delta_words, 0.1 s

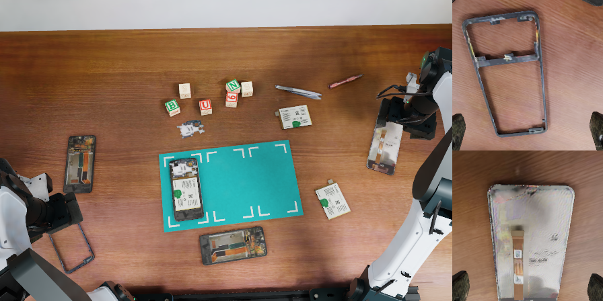R 437 849 378, 0 100 0, 94 0 -33, 84. L -354 827 135, 2 100 -1, 90 -2 43, 88. Camera 907, 1 94 35, 100 -1 0

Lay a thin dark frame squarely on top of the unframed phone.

R tipaway 0 open 1 L left 9 down 5 near 2 ccw 3 tipleft 1 open 1
